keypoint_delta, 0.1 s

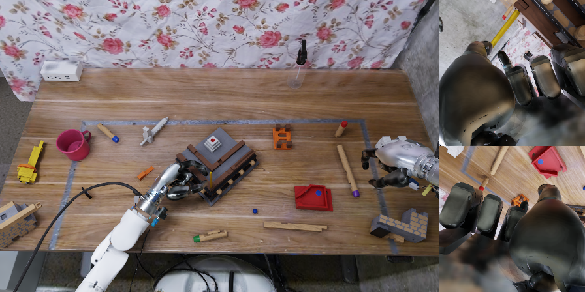R 378 770 349, -26 97 -2, 9 0 -100, 29, tips 1 -152 239, 2 -190 240, 9 -150 145, 31 -152 139, 49 -153 126. L -39 901 399, 100 9 2, -2 4 100, 15, tips -30 159 223, -29 182 220, -17 159 128, 3 163 122, 21 171 111. Camera 1041, 0 87 49, 100 0 0

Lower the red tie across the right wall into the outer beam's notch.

R500500500499500504500500495t500500500i500500500m500500500 L483492498500501504500500495i500499500
